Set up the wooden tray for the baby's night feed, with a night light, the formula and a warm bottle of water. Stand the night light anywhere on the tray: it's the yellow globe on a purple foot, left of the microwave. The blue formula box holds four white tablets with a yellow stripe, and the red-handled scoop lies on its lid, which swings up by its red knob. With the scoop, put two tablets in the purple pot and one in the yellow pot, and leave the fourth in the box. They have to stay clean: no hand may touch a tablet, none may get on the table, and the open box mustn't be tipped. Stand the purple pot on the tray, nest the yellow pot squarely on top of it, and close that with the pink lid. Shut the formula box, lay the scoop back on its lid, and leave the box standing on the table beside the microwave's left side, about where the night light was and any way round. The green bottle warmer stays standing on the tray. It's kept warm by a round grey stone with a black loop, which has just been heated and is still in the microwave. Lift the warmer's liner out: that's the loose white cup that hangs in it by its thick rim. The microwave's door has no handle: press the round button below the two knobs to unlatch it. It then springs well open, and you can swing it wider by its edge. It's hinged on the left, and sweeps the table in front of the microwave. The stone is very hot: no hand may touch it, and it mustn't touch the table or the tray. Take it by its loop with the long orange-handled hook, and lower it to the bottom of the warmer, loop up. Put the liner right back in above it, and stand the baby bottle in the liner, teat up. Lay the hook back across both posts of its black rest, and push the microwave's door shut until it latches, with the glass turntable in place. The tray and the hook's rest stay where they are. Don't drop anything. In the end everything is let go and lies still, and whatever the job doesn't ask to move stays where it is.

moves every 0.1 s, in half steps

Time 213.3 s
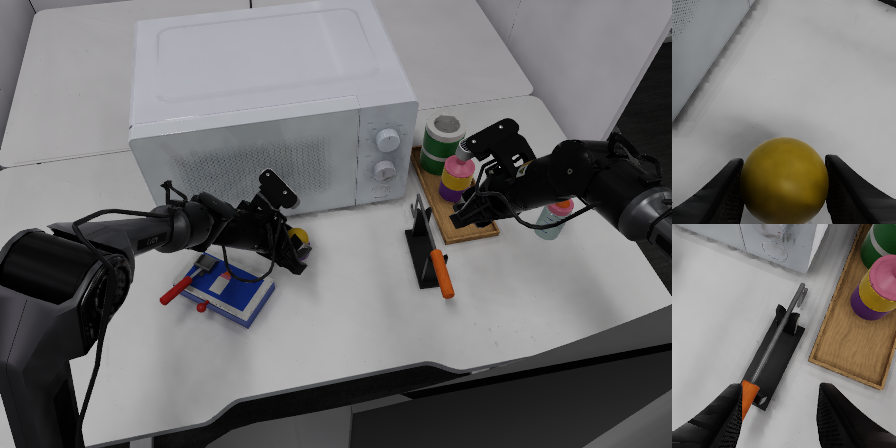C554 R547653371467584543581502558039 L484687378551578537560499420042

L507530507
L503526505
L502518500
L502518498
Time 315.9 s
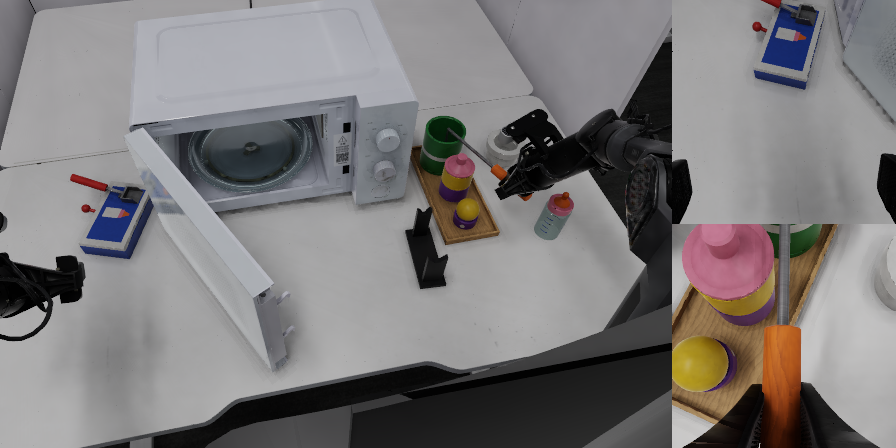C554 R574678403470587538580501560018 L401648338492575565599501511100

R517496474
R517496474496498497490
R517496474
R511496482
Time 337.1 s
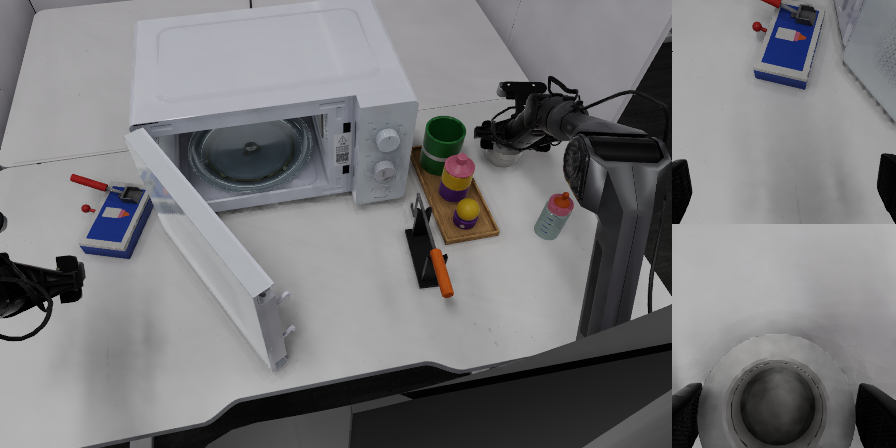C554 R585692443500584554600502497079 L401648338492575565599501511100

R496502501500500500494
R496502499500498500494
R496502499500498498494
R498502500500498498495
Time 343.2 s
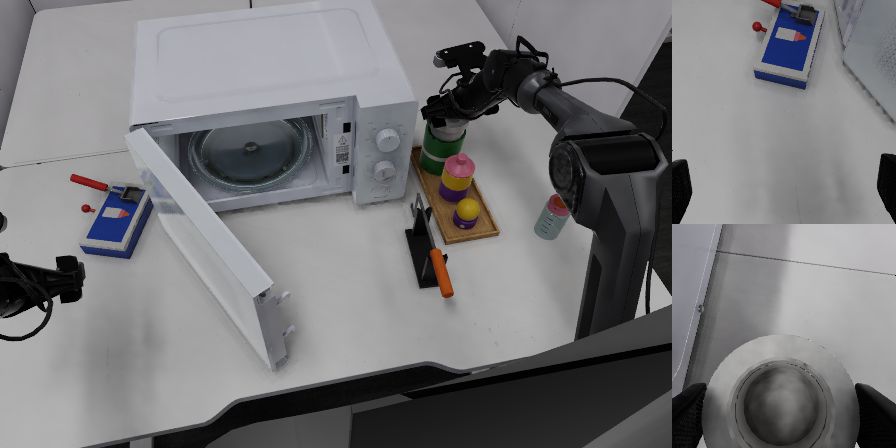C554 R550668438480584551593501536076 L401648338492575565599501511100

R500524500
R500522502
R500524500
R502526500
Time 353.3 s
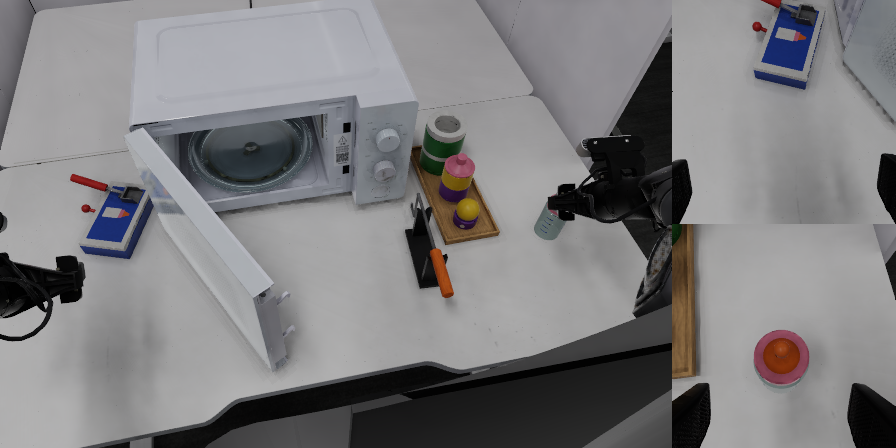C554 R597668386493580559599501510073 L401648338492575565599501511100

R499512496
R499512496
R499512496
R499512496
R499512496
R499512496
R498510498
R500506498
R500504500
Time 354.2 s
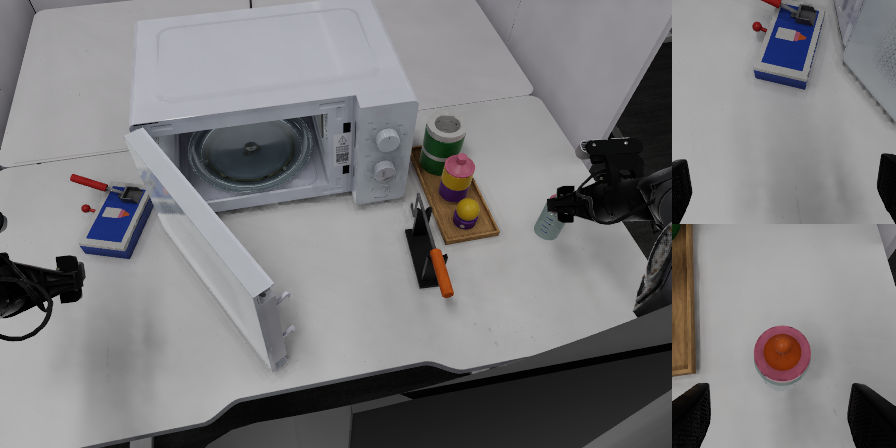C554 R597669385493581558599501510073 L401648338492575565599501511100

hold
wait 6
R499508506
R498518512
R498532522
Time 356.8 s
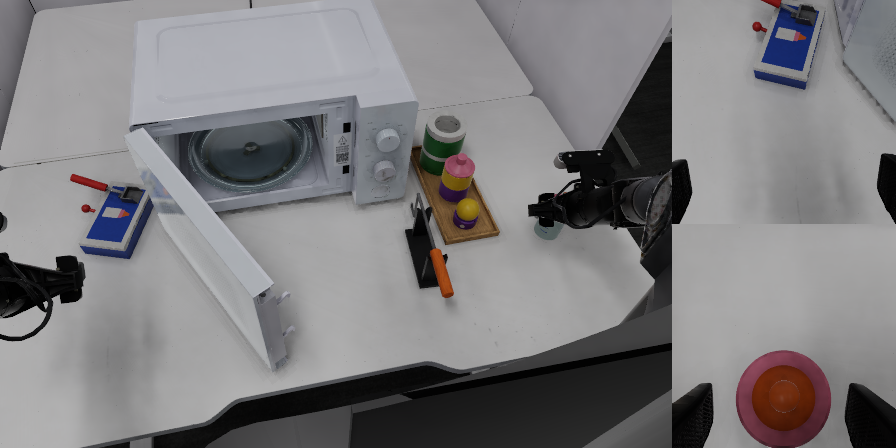C554 R597684394494582557600502508069 L401648338492575565599501511100

R502490511504498499488
R501490508502498498488
R501492508502498500488
R501492508502500500488
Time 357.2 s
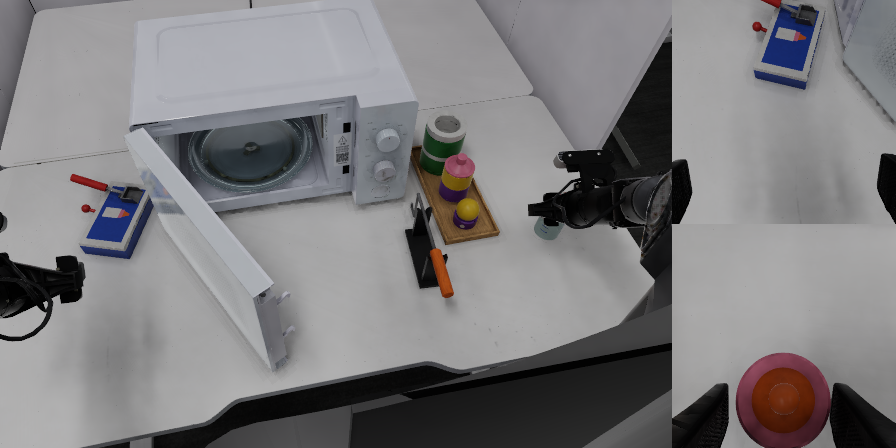C554 R597684394494582557600501509051 L401648338492575565599501511100

R501492508502500500488
R503490509502500498488
R501490508502498498488
R501492508502498498494
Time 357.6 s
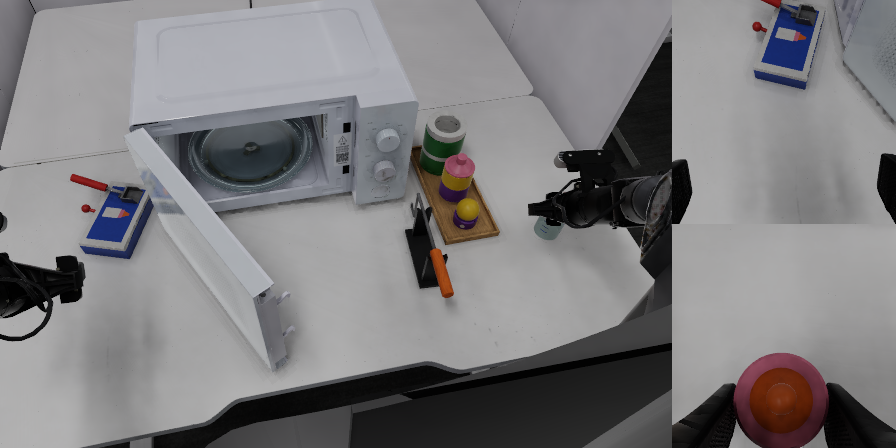C554 R597684394494582557600501508046 L401648338492575565599501511100

R501492508504498501494
R501490508504498501494
R501492508502498498504
R499492508
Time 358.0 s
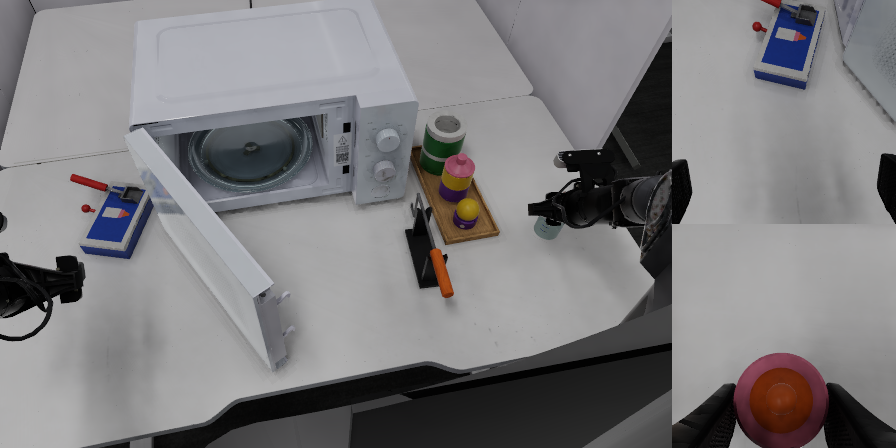C554 R597684394494582558600501508046 L401648338492575565599501511100

R501492506
R501492506
R501492506
R501490506
R501490506
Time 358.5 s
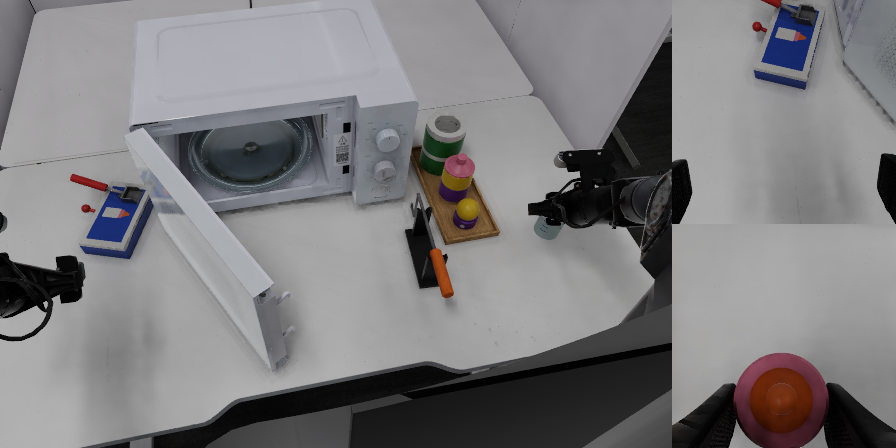C554 R597684394494582558600501508046 L401648338492575565599501511100

R501492506
R501492506
R501490506
R501492506
R501492506
R501490506
R499492506
R501492506
R501490506
R501492506
R501492506
R501492506
R501492506
R501492506
R501492506
R501492506
R501492506
R499474506
R499456506
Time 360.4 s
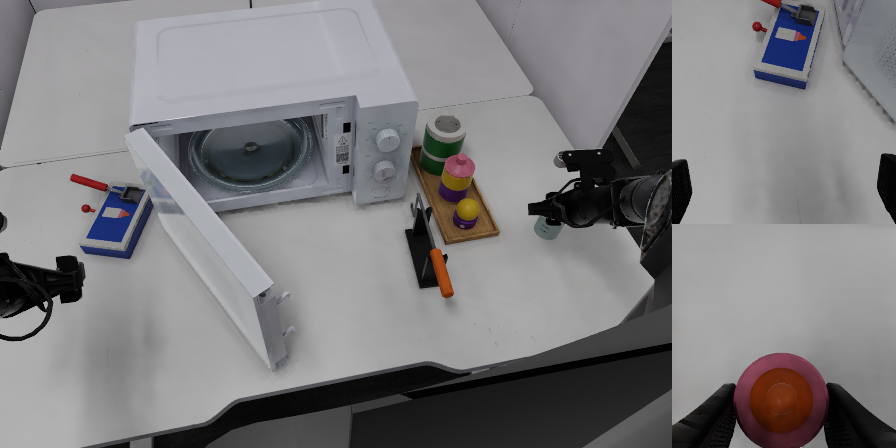C554 R597684394495582557600501508046 L401648338492575565599501511100

R499412506
R498370512506498501500
R476358534508498501500
R454370553506496499500
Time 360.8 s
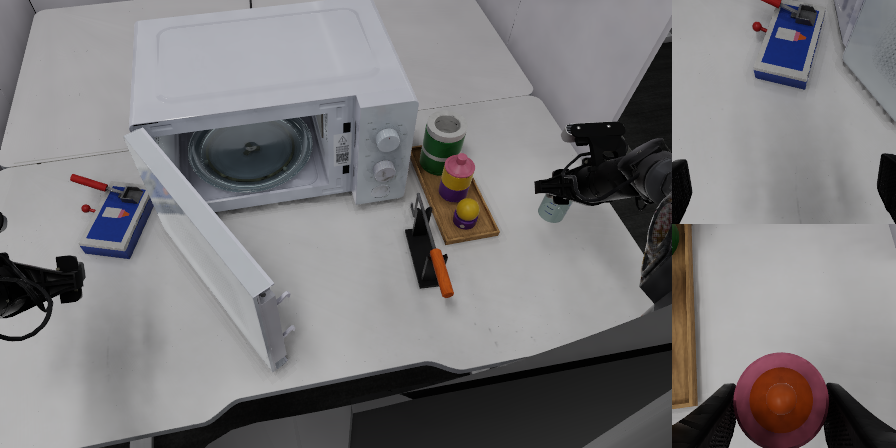C554 R594669396492583555599502511046 L401648338492575565599501511100

R442400563506496499500
R442422565506498499500
R446436564506498499500
R463452550506500499500
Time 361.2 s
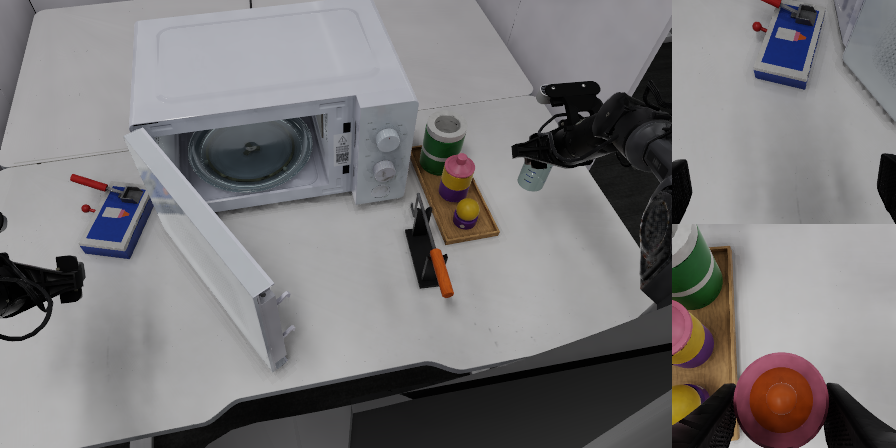C554 R583660405490583554599503514046 L401648338492575565599501511100

R463450550506500499500
R458446556508498499500
R452438565509498497500
R462444552511500498500
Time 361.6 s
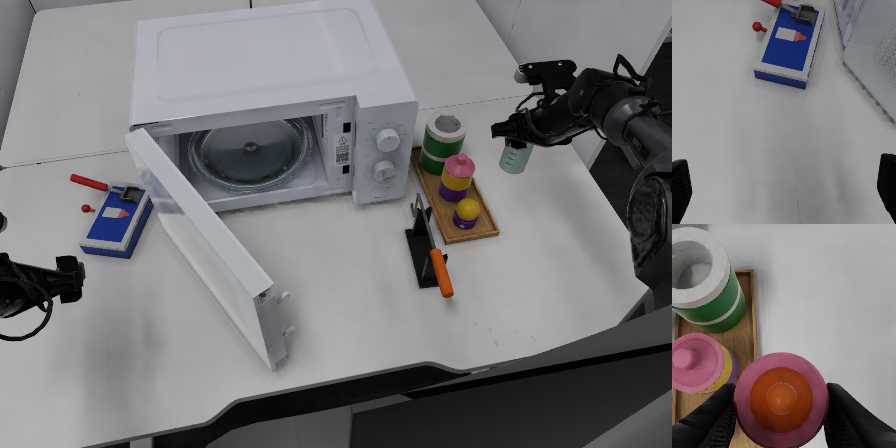C554 R575657412489584553599503516046 L401648338492575565599501511100

R461444552510500500500
R456442557510498500500
R450436564510498500500
R461442552510498500500
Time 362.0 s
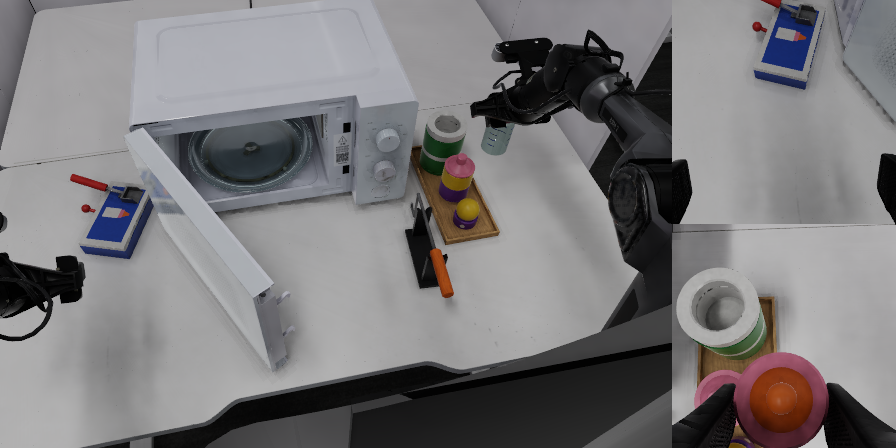C554 R568653420488584552598503518046 L401648338492575565599501511100

R461440552510500500500
R456438555510498500500
R451434562510498500500
R461438550510498502500
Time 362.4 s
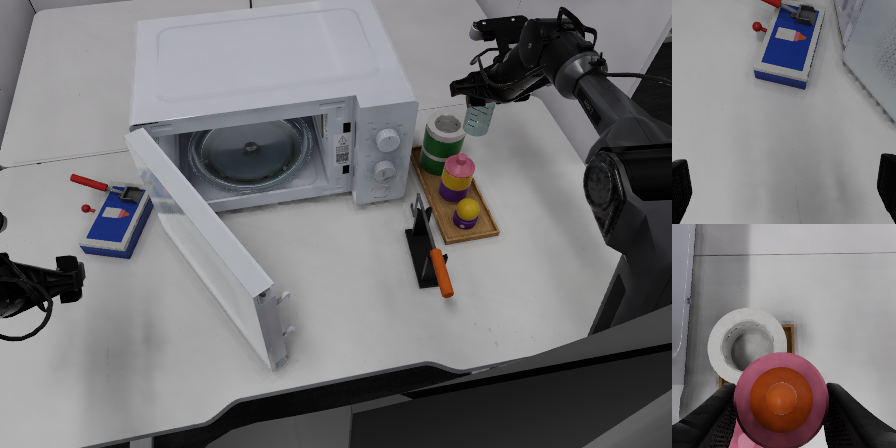C554 R561650427487585551598502520046 L401648338492575565599501511100

R462444546510500502500
R466450543510500502500
R470450544512500500500
R471450538512500500500
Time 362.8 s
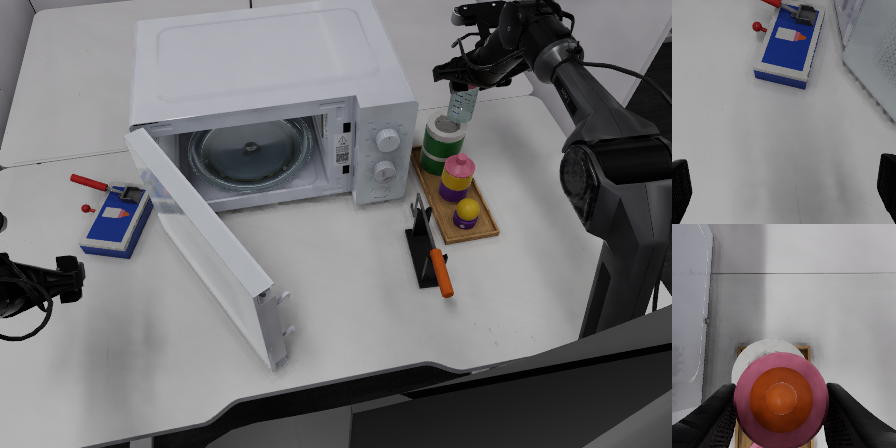C554 R554648433486585551598503522046 L401648338492575565599501511100

R476450532512500500500
R485452526512500502500
R495462517512502502500
R500470512512502500500
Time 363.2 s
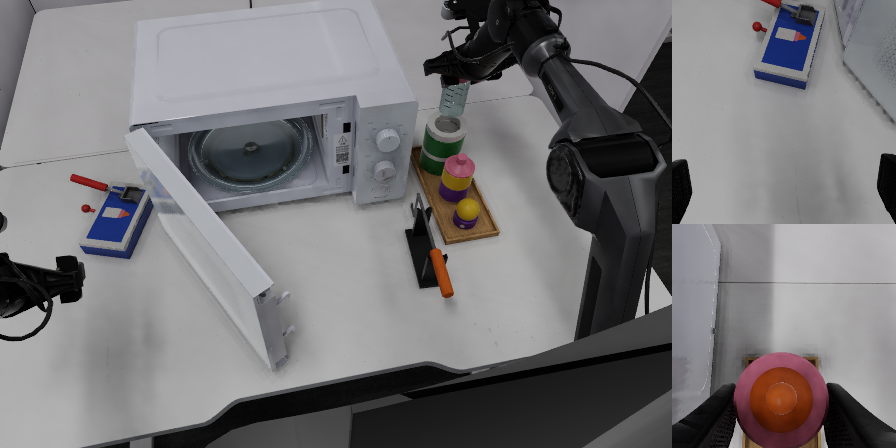C554 R551647437486585550597503523046 L401648338492575565599501511100

R500474510512502500500
R500478510512502502500
R502478513512502502500
R502476513514502502500
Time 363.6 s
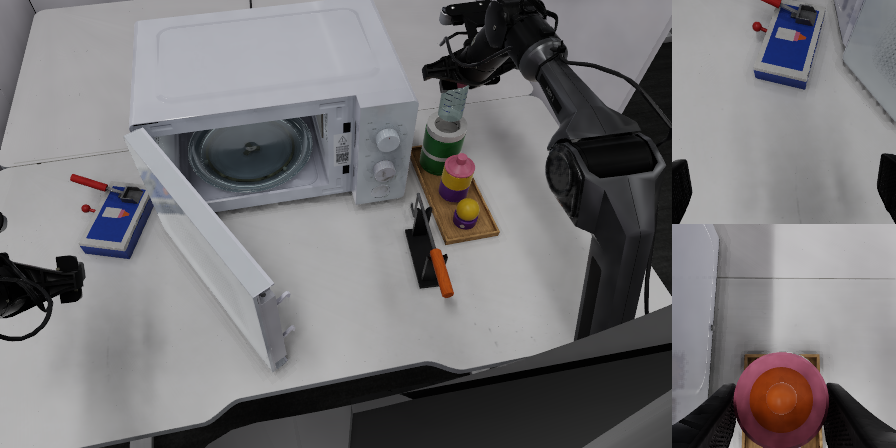C554 R550650436486586550597502523046 L401648338492575565599501511100

R502470513514502502500
R502466513514502502500
R502460513514502502500
R502458513514502502500
R502458511514502502500
R502458511514502502500
R502458511514502502500
R502458511514502502500
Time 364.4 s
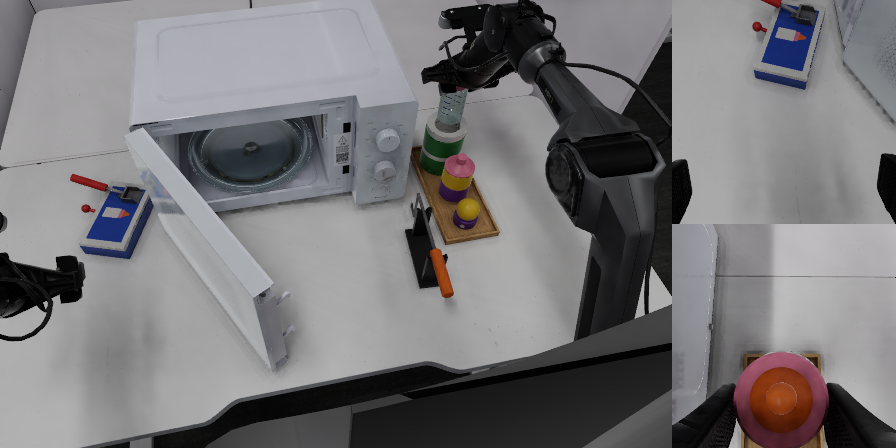C554 R550651437486586550597502523046 L401648338492575565599501511100

R502458511514502502500
R502462511512502502500
R503464509510502502500
R503466507510502502500
R503466507510500500500
R503466507510500500500
R503466507510502502500
R503466507510502502500
R503466507510502500500
R503466507510500500500
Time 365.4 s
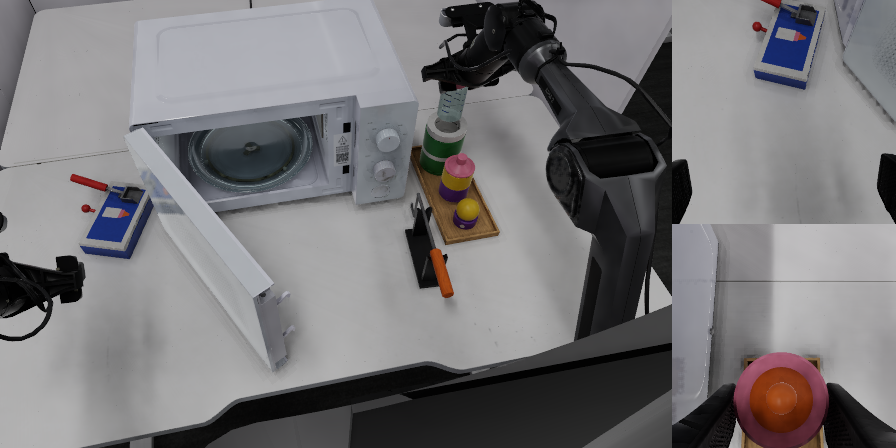C554 R550650437486585551597502522046 L401648338492575565599501511100

R503466507510500502500
R503466507510500502500
R503466507510502502500
R503466507510502502500
R501466506510500502500
R503466507510500502500
R503466507510500502500
R503470505512502502500
R504474501516502503500
R504476501516502503500
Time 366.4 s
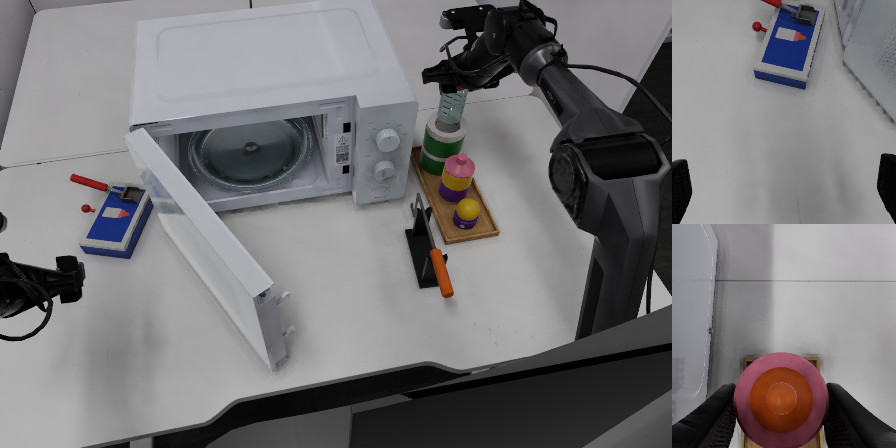C554 R551651436486584552597502522046 L401648338492575565599501511100

R506478503516502501500
R505478505516502501500
R505476505514502502500
R503478507514500502500
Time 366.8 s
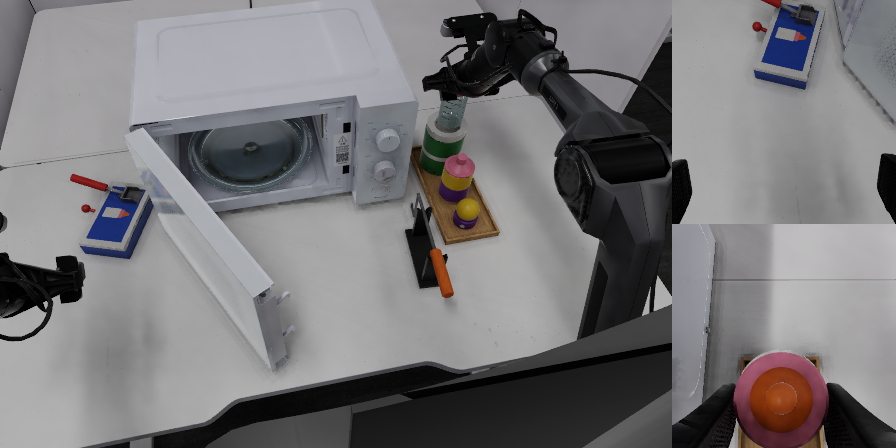C554 R551653436486583554598502522046 L401648338492575565599501511100

R503480509512500502500
R503478509512500502500
R503478509510500502500
R500480510510500502500
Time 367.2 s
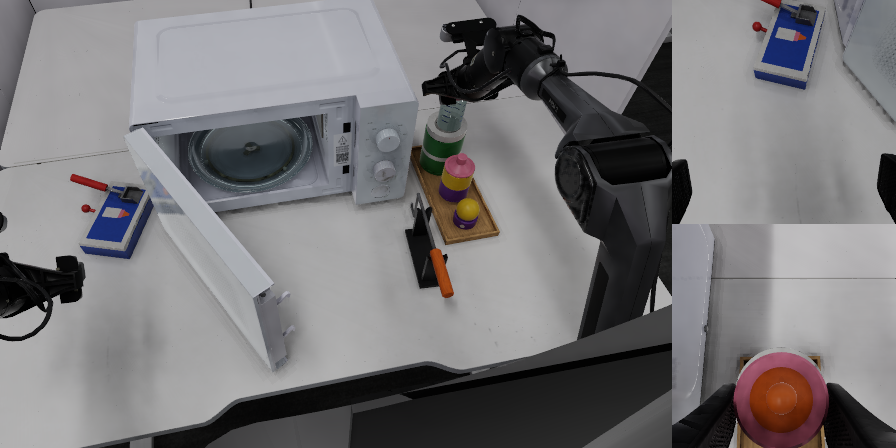C554 R551655435486583555598502522046 L401648338492575565599501511100

R500478510510500502500
R500482510510500502500
R503488509510500502500
R503486509510500502500
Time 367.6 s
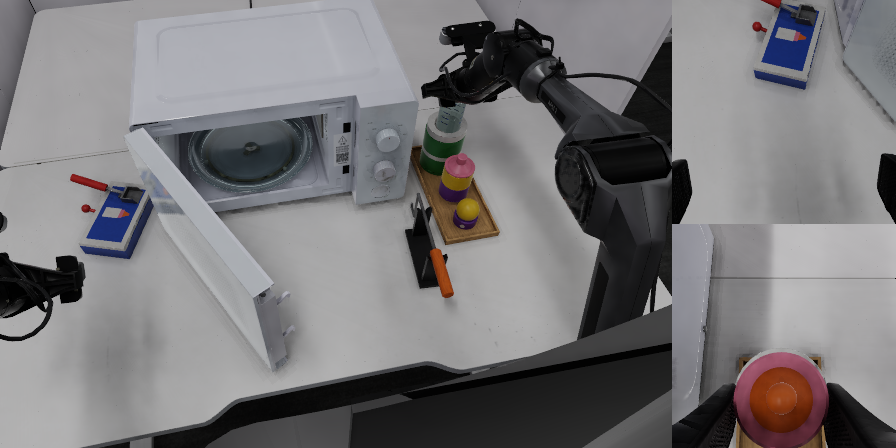C554 R551657436486582555598502522046 L401648338492575565599501511100

R501486508510500502500
R501490506508500501500
R501490506506500501500
R503490507506502501500
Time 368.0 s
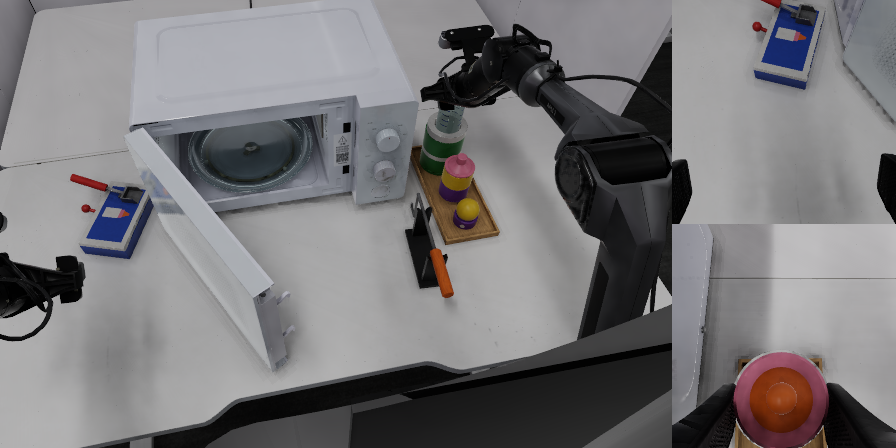C554 R551658436486582556597502522046 L401648338492575565599501511100

R501492506506502501500
R503494507506502501500
R503496507506500501500
R503498509506500501500
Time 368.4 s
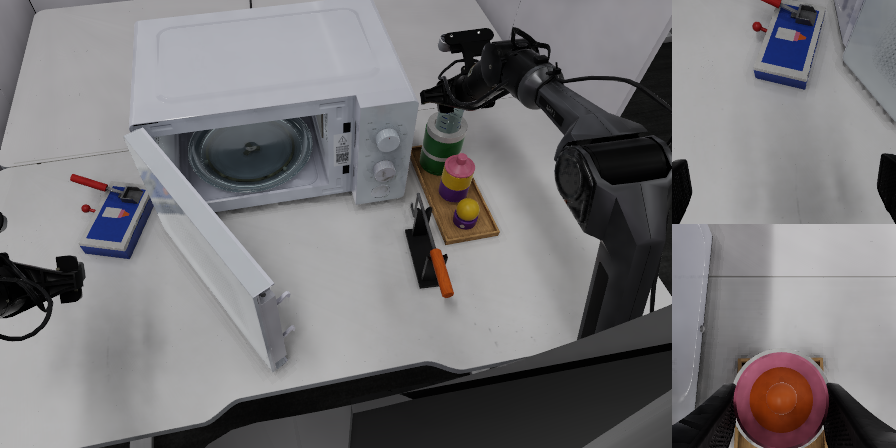C554 R551659436486581556598502522046 L401648338492575565599501511100

R503496509506500501500
R503498507506500501500
R501498506506500499500
R501494508506500499500
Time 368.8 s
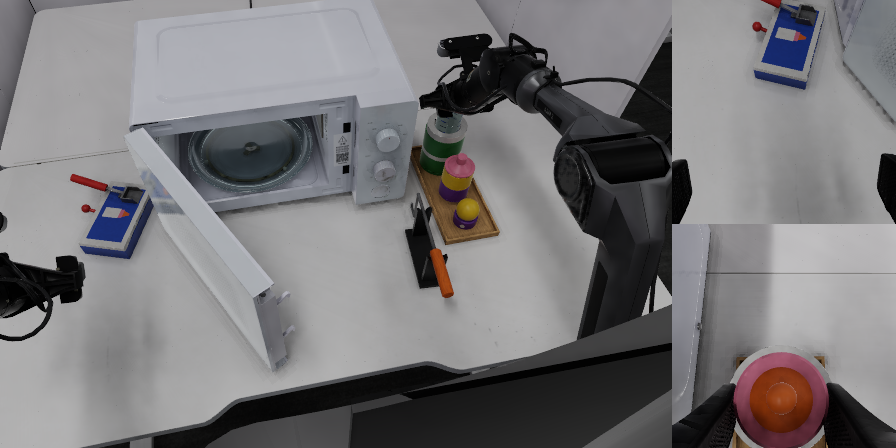C554 R551662436486581556597502522046 L401648338492575565599501511100

R501496508
R505498509506502501500
R505496507506502501500
R505498509506502501500
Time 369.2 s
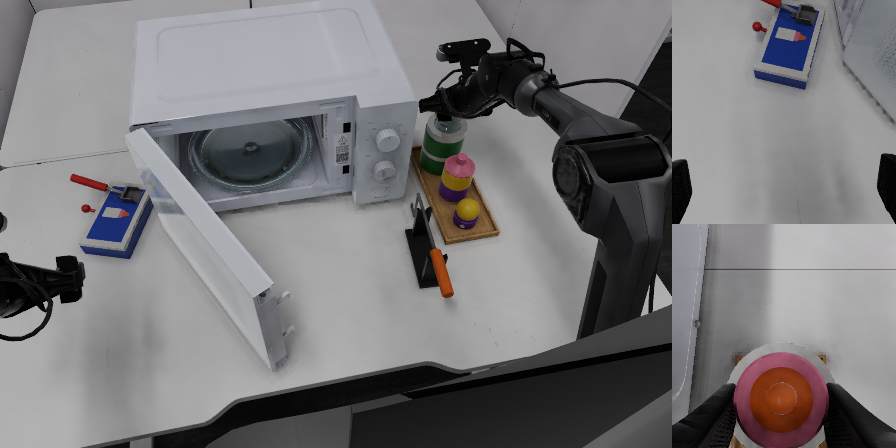C554 R551664436486581556598502522046 L401648338492575565599501511100

R503498509506500501500
R503496509506500499500
R503496509506500499500
R503498509506502501500
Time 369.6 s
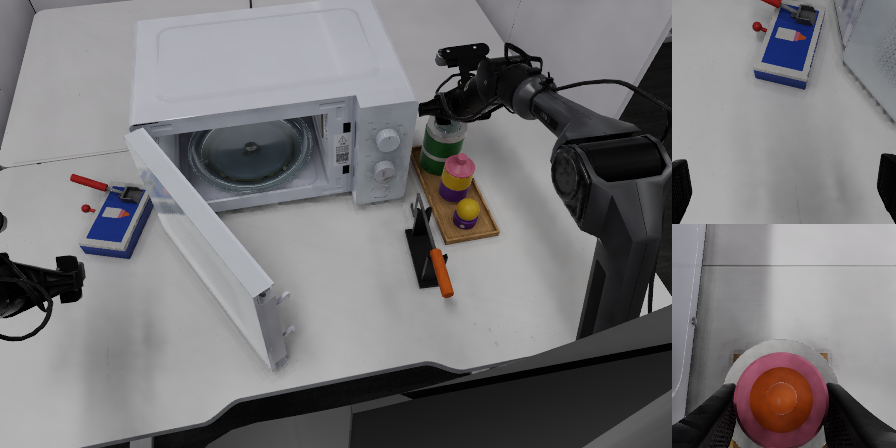C554 R551666436486581556597502522046 L401648338492575565599501511100

R503494509506502501500
R505498507
R505502505
R503500505
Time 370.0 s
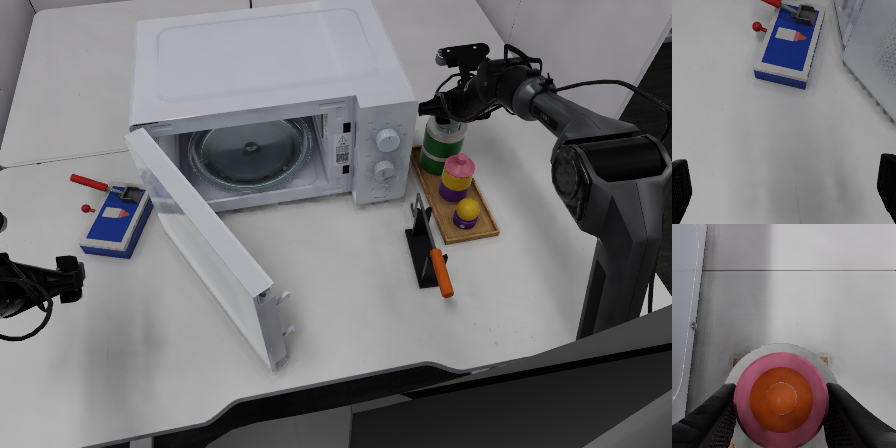C554 R551666437485580558598502522046 L401648338492575565599501511100

R504500503
R504500503
R506500503
R506500503
R506500503
R504500503
R504500503
R504500503
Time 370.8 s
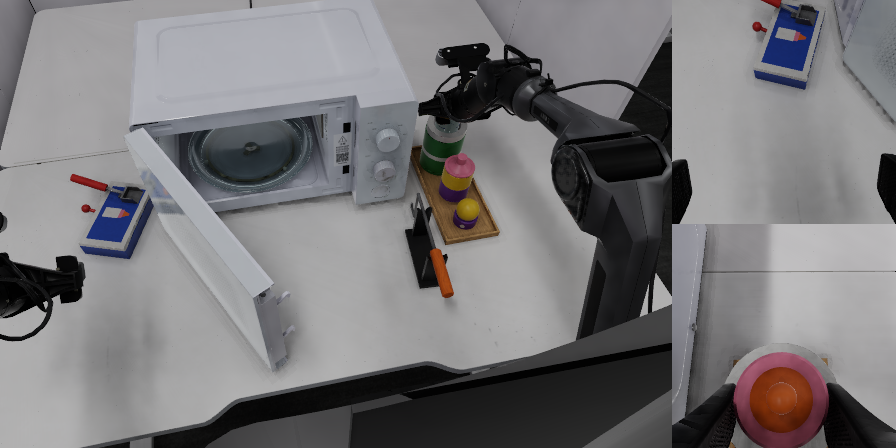C554 R551666437485580558598502522046 L401648338492575565599501511100

R504500503
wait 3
R502500502502500498527
R502500500500500498527
R502502498500500500516
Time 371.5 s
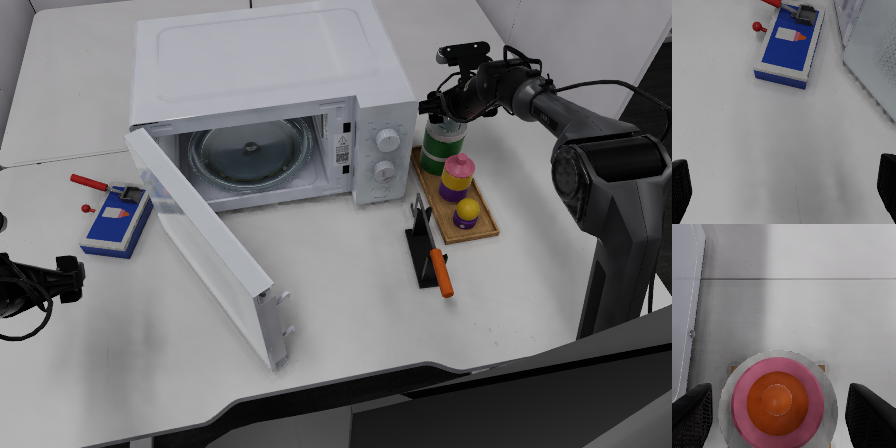C554 R551665438486579560598501522071 L401648338492575565599501511100

R501506494
R501506494
R499504494
R499504494
R499506494
R501504494
R501504494
R501504494
R501504494
R499504494
R499504494
R501504494
R501504494
R499504494
R499506494
R501504494
R501504494
R499504494
R499504494
R499504494
R501504494
R501504494
R501504494
R501504494
R501504494
R499504494
R501504494
R501504494
R501504494
R503494484 L519500497502504500494
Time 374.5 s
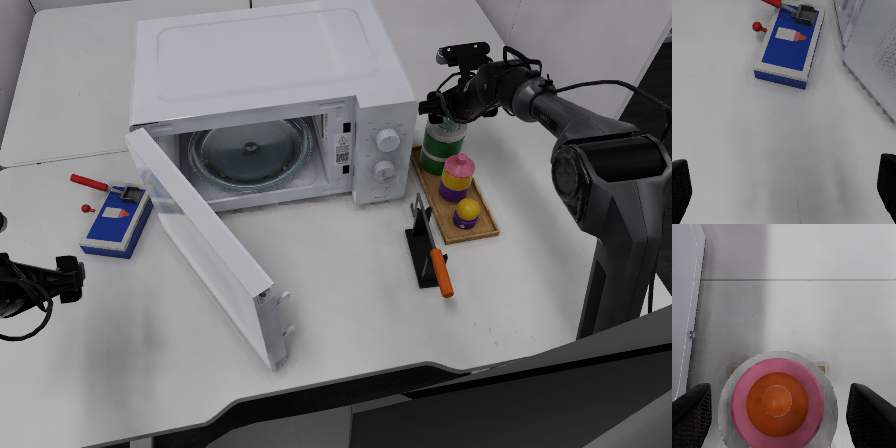C554 R551665438486578560598501522072 L401648338492575565599501511099

R504482476 L536498494502506500494
R506466463 L561496490504512499488
R510454453 L575496487504514499488
R511448447 L584496484504514499488
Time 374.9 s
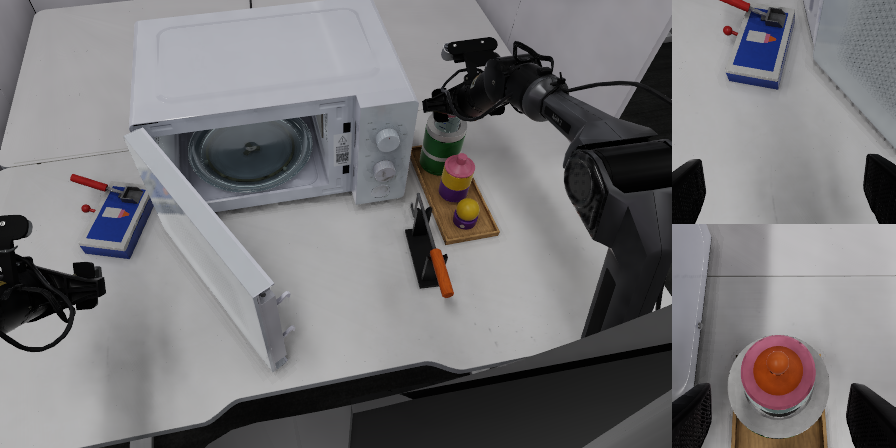C554 R552659432486579560598501522072 L412647337498574567600500504083

R508466463 L557498490504508501488
R514474456498496500500 L552498491504508501488
R522478445498494500500 L565496491506510501488
R530474434498494498500 L579494487506512499488
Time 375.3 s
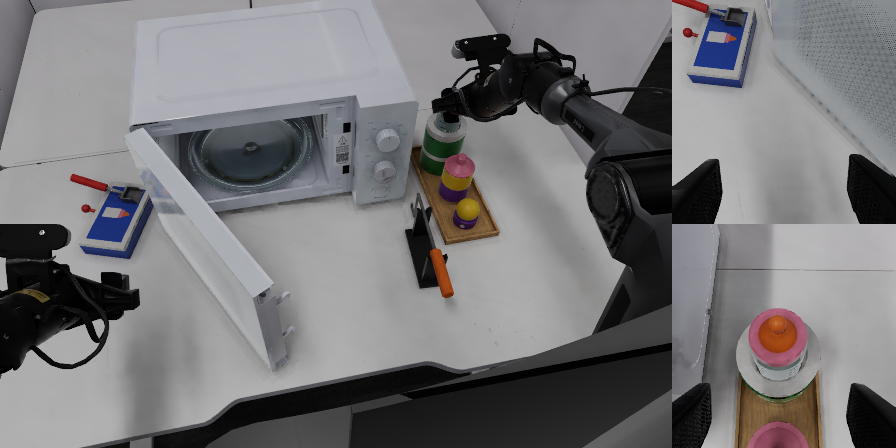C554 R554653425484578560597501523072 L424647334503573568600500496065

R523478451 L556494491506508501488
R523482451500496500500 L554494491508508499488
R528484444500494500500 L566492491508510499488
R532482432500492500500 L579492489508512499488
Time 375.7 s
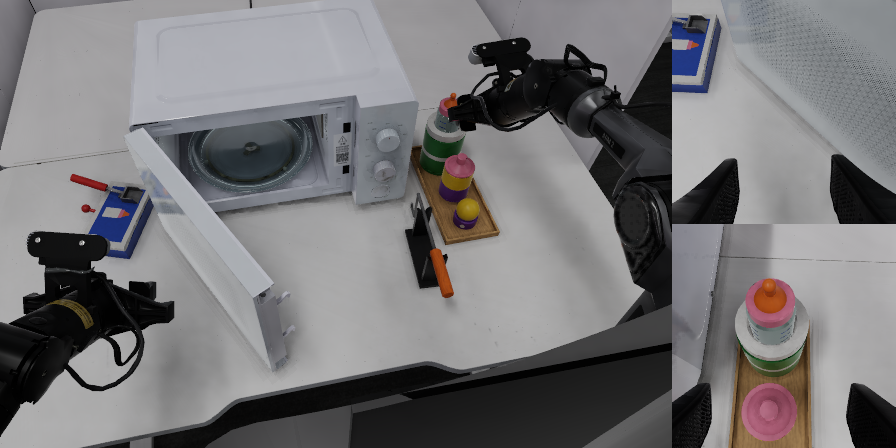C554 R558650417483578560597501526072 L434646333507572569599500490048

R525486450502494500500 L556492493506508499488
R525484448502494500500 L553496497506506501488
R529484440500492500500 L563496499504510501488
R532480431502492500500 L577494501506512501488
